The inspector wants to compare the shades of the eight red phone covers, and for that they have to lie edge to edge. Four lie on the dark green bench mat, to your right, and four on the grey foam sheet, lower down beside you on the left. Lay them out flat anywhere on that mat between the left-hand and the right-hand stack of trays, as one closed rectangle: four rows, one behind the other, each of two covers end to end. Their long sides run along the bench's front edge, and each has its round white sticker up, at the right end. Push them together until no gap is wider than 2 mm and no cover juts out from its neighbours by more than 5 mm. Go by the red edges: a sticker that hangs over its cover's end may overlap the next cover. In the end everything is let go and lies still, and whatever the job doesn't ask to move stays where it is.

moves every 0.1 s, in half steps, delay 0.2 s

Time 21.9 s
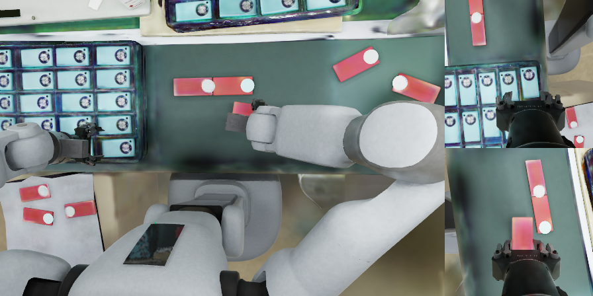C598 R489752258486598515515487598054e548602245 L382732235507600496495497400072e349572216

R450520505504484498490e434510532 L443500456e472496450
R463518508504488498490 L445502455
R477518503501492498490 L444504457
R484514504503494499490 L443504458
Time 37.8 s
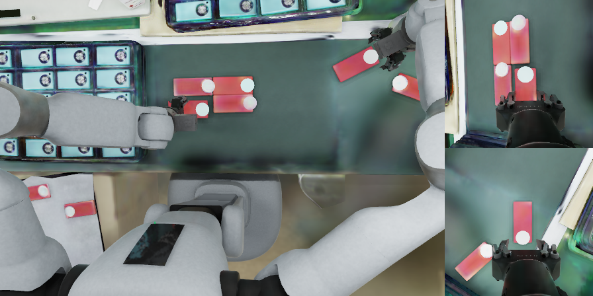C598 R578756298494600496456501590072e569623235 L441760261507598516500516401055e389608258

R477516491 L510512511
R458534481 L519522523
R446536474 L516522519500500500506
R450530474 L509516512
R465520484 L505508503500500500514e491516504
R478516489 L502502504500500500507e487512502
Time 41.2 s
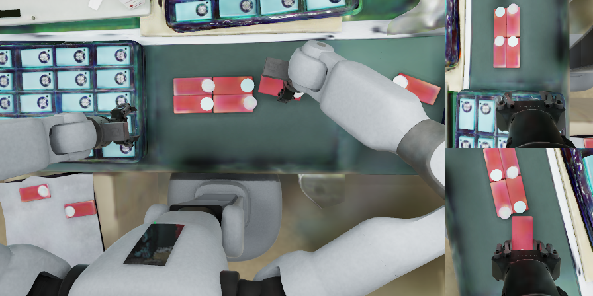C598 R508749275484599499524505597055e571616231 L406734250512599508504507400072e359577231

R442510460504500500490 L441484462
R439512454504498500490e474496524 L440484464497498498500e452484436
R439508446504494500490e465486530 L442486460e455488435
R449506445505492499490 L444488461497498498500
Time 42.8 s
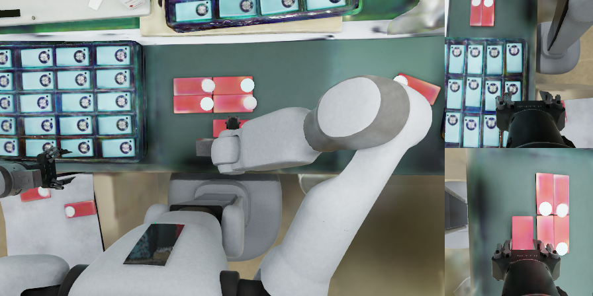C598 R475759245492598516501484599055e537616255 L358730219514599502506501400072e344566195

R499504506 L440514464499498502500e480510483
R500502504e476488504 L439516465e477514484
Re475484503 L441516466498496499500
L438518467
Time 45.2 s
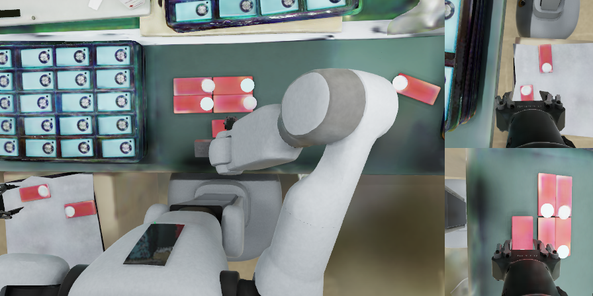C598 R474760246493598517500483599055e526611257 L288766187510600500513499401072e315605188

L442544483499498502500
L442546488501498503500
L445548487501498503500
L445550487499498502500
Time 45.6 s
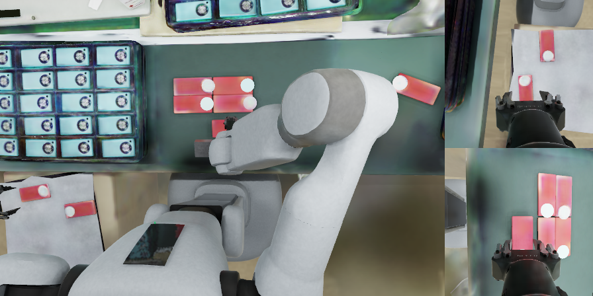C598 R474760246493598517500483599055e526611257 L279774184509600501515499401072e312615185

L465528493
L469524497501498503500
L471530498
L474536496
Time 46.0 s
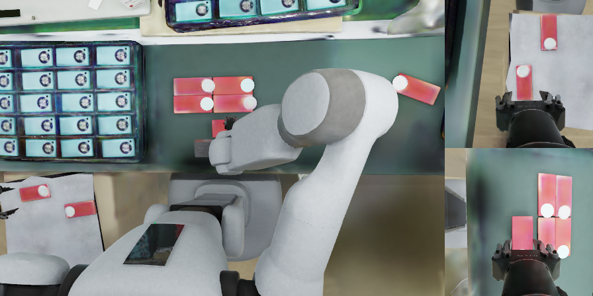C598 R474760246493598517500483599055e526611257 L270782182508600500517499401072e310627181

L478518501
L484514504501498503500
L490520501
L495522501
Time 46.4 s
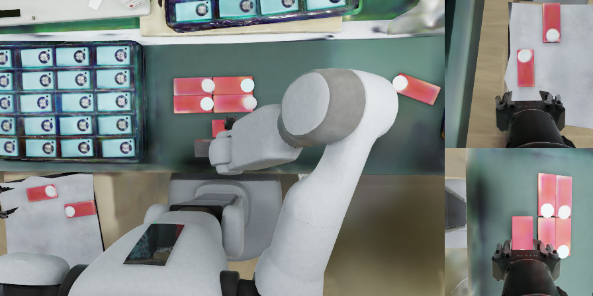C598 R474760246493598517500483599055e526611257 L266787181507600500517499402072e309633179

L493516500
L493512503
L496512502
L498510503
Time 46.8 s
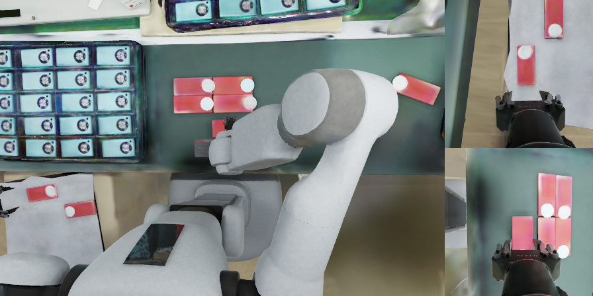C598 R474760246493598517500483599055e526611257 L264791180507600500518499402072e309638178

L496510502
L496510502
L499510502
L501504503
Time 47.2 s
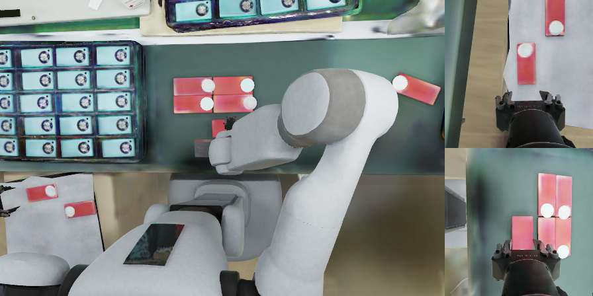C598 R474760246493598517500483599055e526611257 L264793180507600500518499402072e309640177

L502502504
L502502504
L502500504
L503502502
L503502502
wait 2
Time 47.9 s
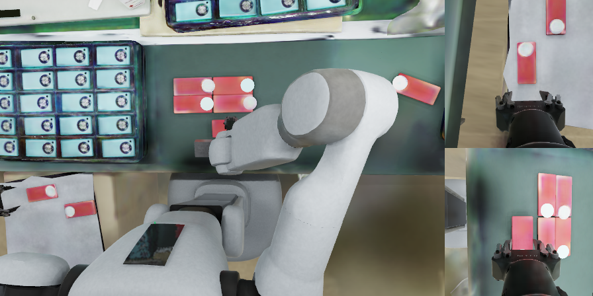C598 R474760246493598517500483599055e526611257 L263794180507600500518499402072e309641177

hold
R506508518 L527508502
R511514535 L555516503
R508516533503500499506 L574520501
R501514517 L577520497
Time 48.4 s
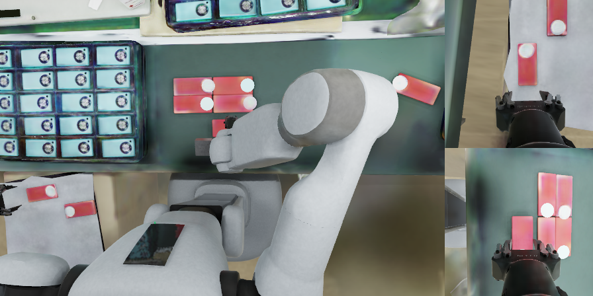C598 R475761249493598516499484599055e526612257 L267795182506600501518500402072e309640177

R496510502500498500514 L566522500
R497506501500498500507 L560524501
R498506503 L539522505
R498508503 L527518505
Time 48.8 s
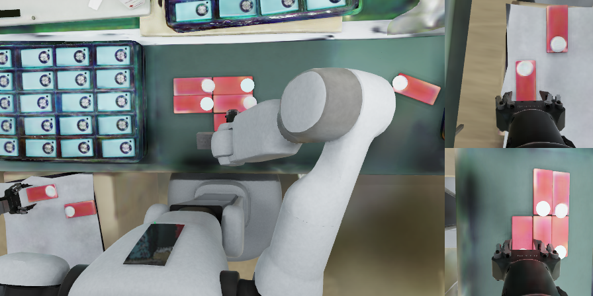C598 R475763251493598518499482598063e526613258 L280799182506600500518499402072e309638178

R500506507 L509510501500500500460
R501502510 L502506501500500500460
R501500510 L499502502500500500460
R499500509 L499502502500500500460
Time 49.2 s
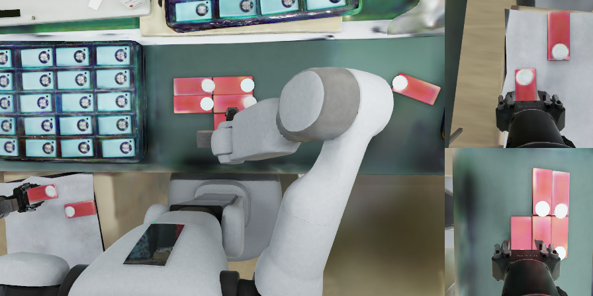C598 R475764252493598517499483599063e525613258 L283802182507600500518499402055e309639177

R500500504 L502472501500500500460
Re510504499 L503442502500500500460
Re510504499 L502444497
R498498496 L516448493497502498490
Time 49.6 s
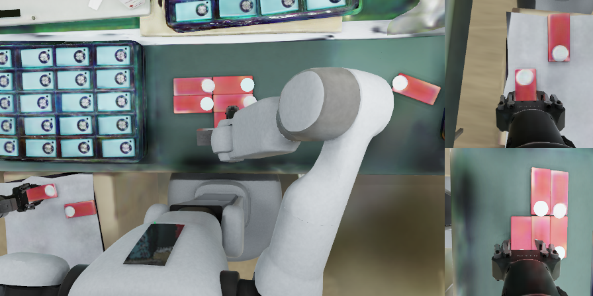C598 R475764253493598517499482598063e525613258 L283798184507600501518500402055e309636178

R499496495 L524440496
R500494493 L521428501497502498490
R500494496 L519456495
R511472502500496500500 L533442499
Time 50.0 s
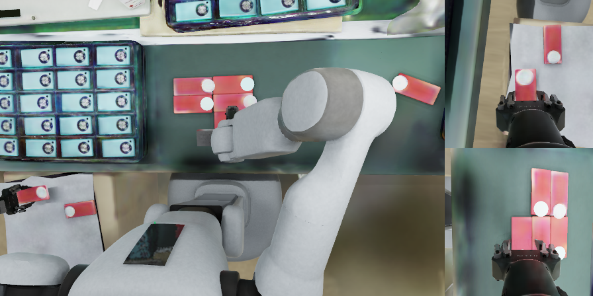C598 R475763253493598517499482598063e527612257 L285784185508600500516498401055e311621183

R523450505500494500500 L549414504496502495490
R535456512501486498510 L551414512495502497490e531412549
R536472510501478498510 L558438509e530434544
R541482509502478497508 L557446507498502496490
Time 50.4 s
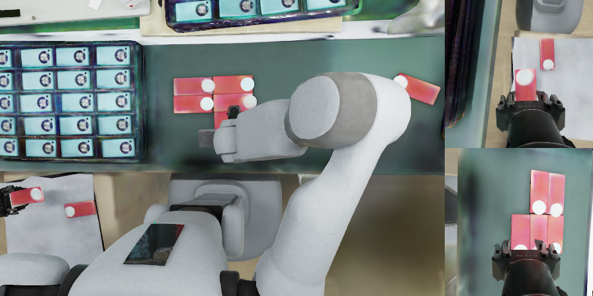C598 R478756253492598517493483598065e529606255 L291769187509600498515497401055e314607188

R529488506504486498500 L536464503
R534490506502482497500 L539466505497502498490
R542490507502474497500 L548458513
R545492511502478497500e528480482 L545458518
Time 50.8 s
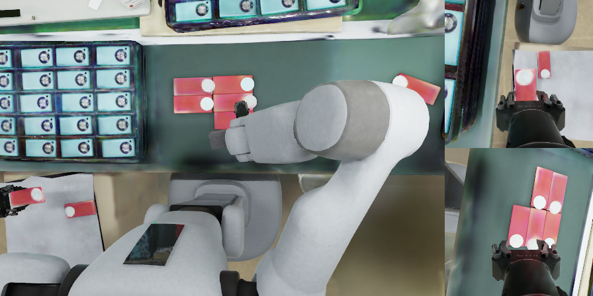C598 R485754255490598517478482596072e531599251 L300761188510599496514494401055e319596194

R553494509500474496500e535484481 L551464512497500498490
R562494514502468497500 L554462514
R570494519503466495500 L561460523498502499490
R572496516502466492500 L563460520
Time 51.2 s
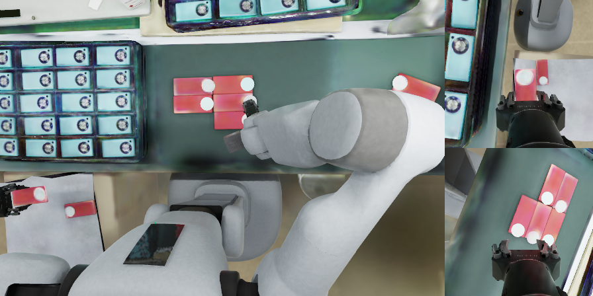C598 R493753256489598516460481590072e533595248 L307753191510599495514493401055e324589196

R574498517502464492500e528486482 L566464522498502499490
R573498514502464492500e536492480 L565466521
R573498514501468494500 L568468523498502499490
R570498512501466494500 L566470522497504501490
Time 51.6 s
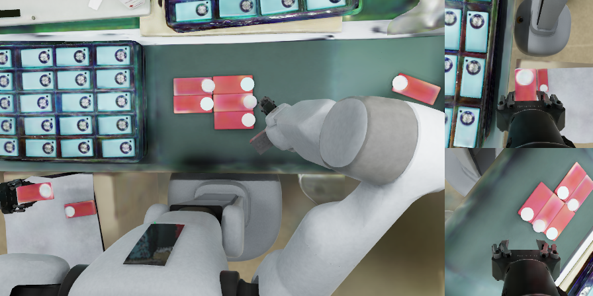C598 R508752259489598514434483573072e535590245 L320745197510599494512492401055e332579198

R573498514502464492500 L567472524
R573498511501464491500e517492487 L569474526
R574496510500464493500e524494484 L569476526
R571496510501466494500 L569478526498502499490
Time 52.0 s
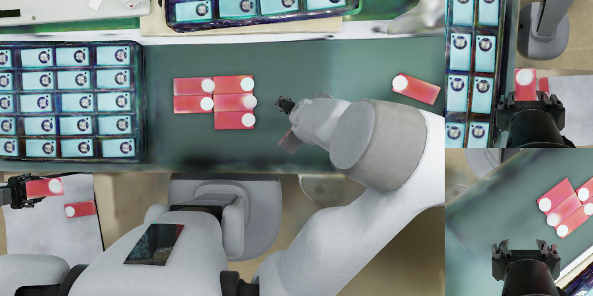C598 R522752260491599511416487552072e537588243 L332739202509599492511491401055e337573198

R572496509500466493500 L567480524
R569494507500464493500 L568480527498504499490
R571494510500464493500e514498492 L569482526
R570494508498464492500e520500491 L568484527499504502490e504494493
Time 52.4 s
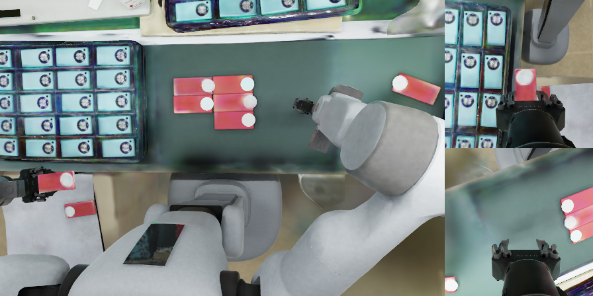C598 R534751261492599508406490532072e539587242 L344735207509599492510491401055e341569198

R570494512500466493500 L566486526e500498493
R567494513499466495500 L571486529
R568496511499466495500 L569488528500502500490
R568498511497464493500 L567490524
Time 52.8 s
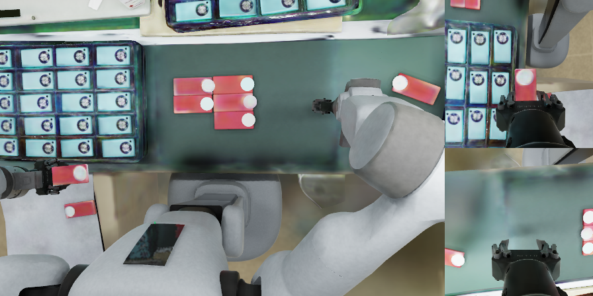C598 R549750262496600504400496502072e540587241 L358732214508599491509491401055e343568198

R567498513497464493500 L567492524500504500490
R567498517497464493500e511512502 L566494526
R566498519497464493500e512514503 L569496526500504500490e483524520
R563498520497464493500 L566496526e485526528
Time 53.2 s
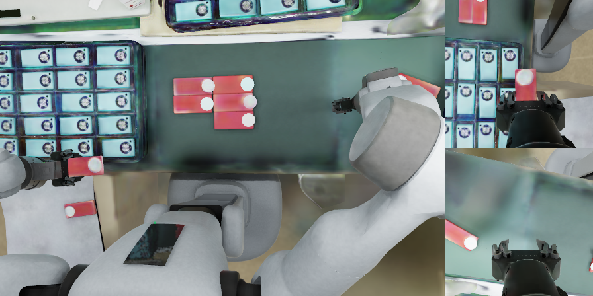C598 R563749264500600501403500475072e540589242 L371730221507599492507491401055e342570202

R562500521497462493500 L569498526503502499490
R560500520496462495500 L565500528
R559502522496464495500 L567500524502504501490
R561502523496464495500 L566502531e548500567
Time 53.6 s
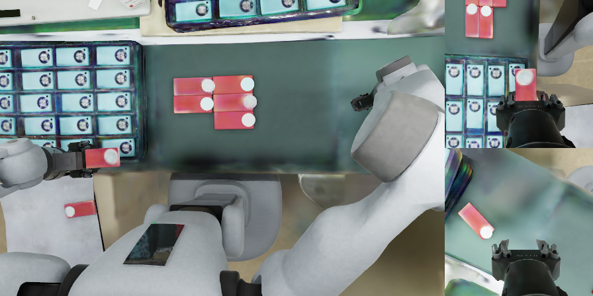C598 R575748268504600498414503450072e541592244 L385729227507600493506493400055e342574209

R558504524496462495500 L566504531503504499490e563492569
R558504524496462495500 L562506533504504500490
R556508523495464497500e514532508 L562508529504502500490
R555510524495464497500e516534508 L563508531504502500490e572498558
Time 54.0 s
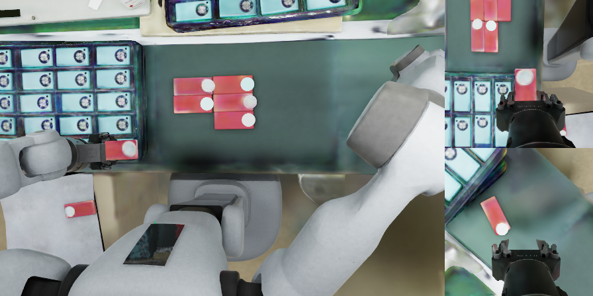C598 R587748273508600497431503428072e541597246 L398729233506600495504495400055e351575221

R551516524495464497500 L564510530504502500490e587492558
R546520521495466497500 L562512533506504501490
R537524513497472498500 L563518527504504500490
R528524508497478498500 L563520527506502501490e575510546
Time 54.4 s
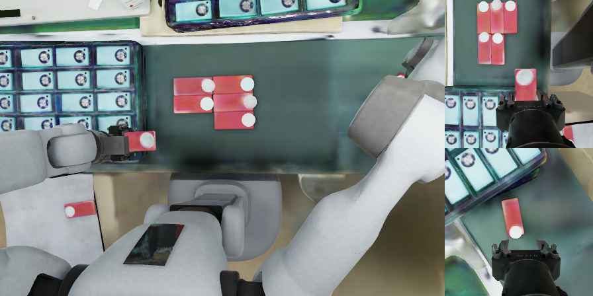C598 R597750278512599496452502412072e542604249 L411731239506600499503499400055e364575231

R517522503497486501500 L562524526506502501490e580514546
R509520501497490501500 L562528526507502500490
R504518498 L560536520507500500490
R499516497 L557542514507502500490
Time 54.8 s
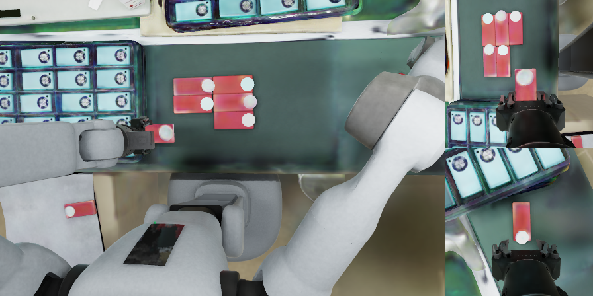C598 R601753280513599495461501408072e543609250 L422735244506600503502503400055e376578240

R498510499 L550550510507502500490
R497506498 L545556506507502500490
R497504498 L536556499507502500490e518576544
R497504498 L525550497505500499490e500574538
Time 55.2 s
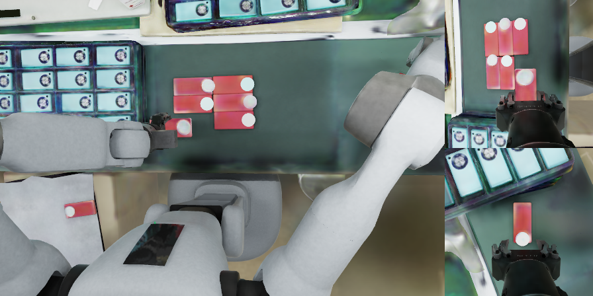C598 R601755280514599495463500407072e543611251 L433744247506599509501509400055e385588249

R497504498 L519542493504500498490
R498504496 L511524497
R498504496 L509522496
L509522501503500499490e494538513
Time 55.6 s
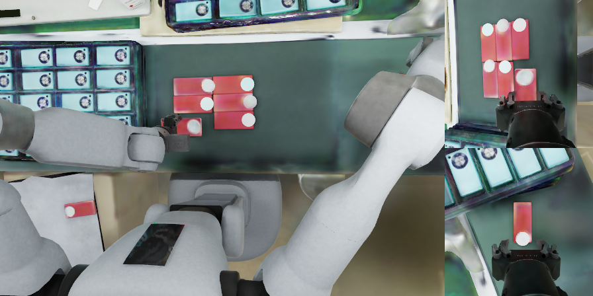C598 R601756280513599495463500407072e543611251 L438753247507599514501514401055e388600255

L507524500e492540514
L505520496
L504514500
L504512500502500501490
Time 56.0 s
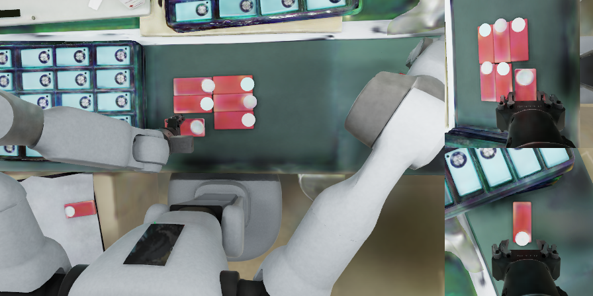C598 R601756279513599495463500407072e543611251 L439756247507599515501515401055e388605257

L504512500
L505514496e493526507
L504512498503500499490e490526505
L502510497
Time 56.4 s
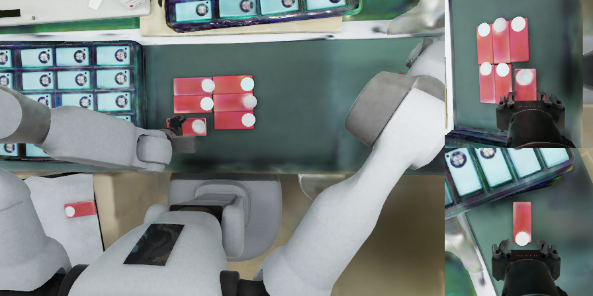C598 R601756279513599495463500407072e543611251 L440759248507599516500516401055e389608258

L501506494
L500504496
hold
hold
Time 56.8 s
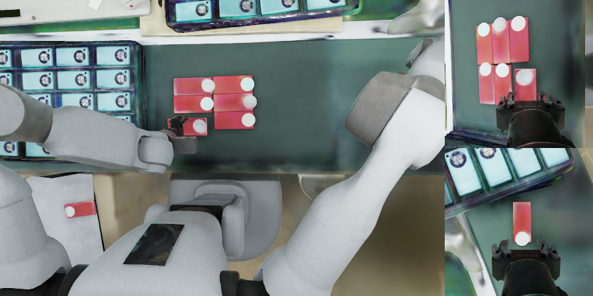C598 R601756279513599495463500407072e543611251 L441760248507598517501517401055e388611259

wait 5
R512508496 L512510512
R524516491 L525522525500498500490
R532520489 L521522522500498500506
R533520492 L511516513
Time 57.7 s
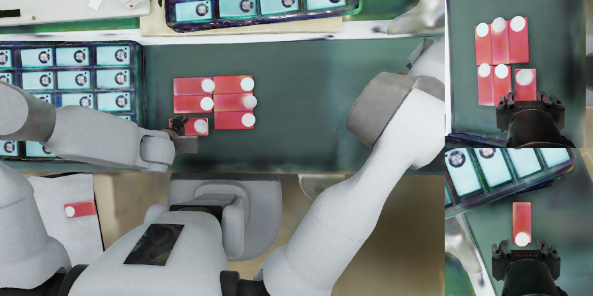C598 R603758278513599495463500407072e545613251 L443762249507598517501517401055e389613259

R540522489 L502508504500500500514e493516503
R546524486 L501502503500500500507e490512501
R535518489 L501500503
R522514495 L501498505
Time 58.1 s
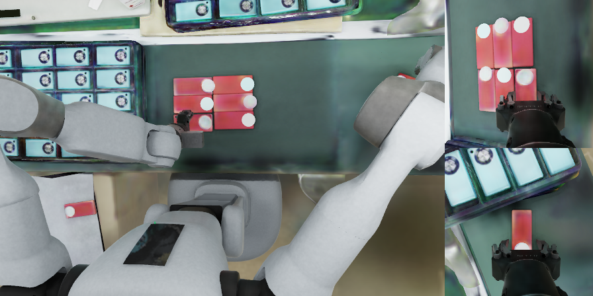C598 R609762276513599495463500407072e548618250 L444764251507598517501517401060e390615260

R510508503503500499460 L499498509
R505504503501500498460 L501498514
R501500503500500500460 L501498514
R499500502500500500460 L498498511
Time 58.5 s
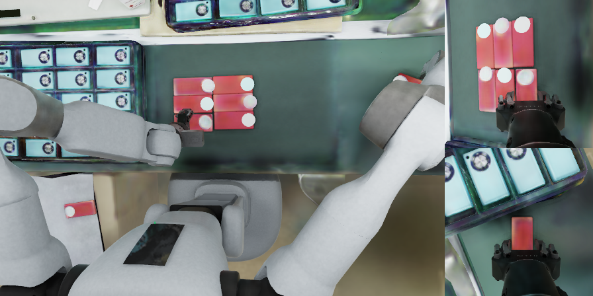C598 R613764275513599495463501407059e551621249 L444765251507598516501516401062e390616260

R482482496500502500460 L499498506
R463464492500506500460 L499498506
R445462490501520503490 L499494502
R436472487502534504490 L498490496
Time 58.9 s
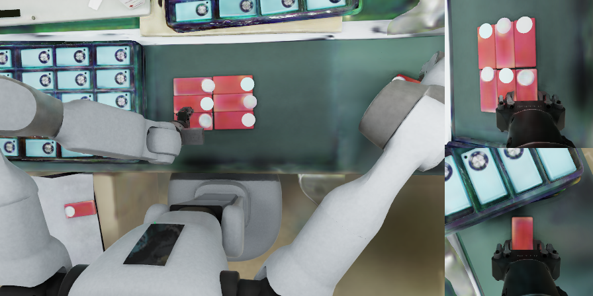C598 R609762273513599495461500408055e550617249 L444765252507598516501516401062e389615260

R429482482501538505490 L493462493498502499500
R425484485501536505490 L487438494497506498500
R428488484501536505490 L476430502491516495510
R428490484500536504490 L465434495486524492510
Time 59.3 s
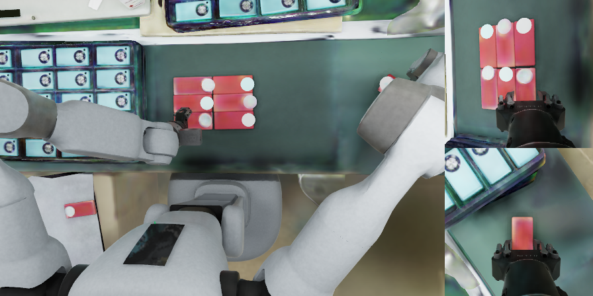C598 R596757270509599493439500421055e547608248 L443758253508598516500516401062e386609258

R452492490500522504490 L471458501493514496508
R455494494501520503490e502480489 L468464495494514494500e474446470
R451494489501528503490 L458458488492522490500e459436456
R450494490500524504490 L454460498494518494500
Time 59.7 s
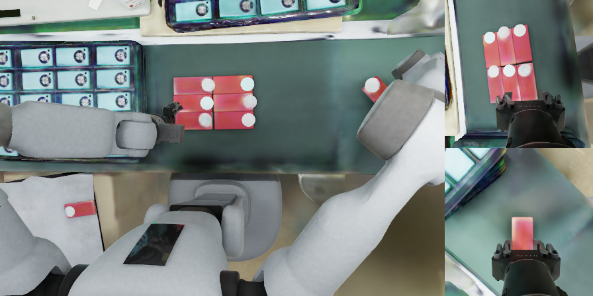C598 R587756267505600492426499433055e545603247 L438749252514599508488510401072e377598252

R449494488498526503490 L457464490494518494500
R438494486501534503490 L452460487496522491500
R425496485501538503490 L440460487498522492500
R424496482498538503490 L441462481498524492500
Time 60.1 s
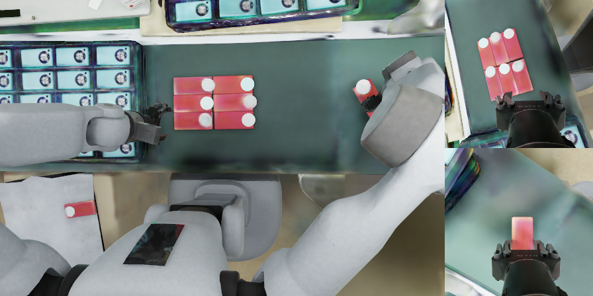C598 R577756265502600491413497450055e546600245 L430741251521598501473507404072e369587244

R424496482498536503490 L441464478501524491500e429474436
R426494483500536504490e509482485 L439466477501522491500e427480432
R425496480498538503490e512484484 L442468472502522492500
R425496480498540503490 L443470475505524491500
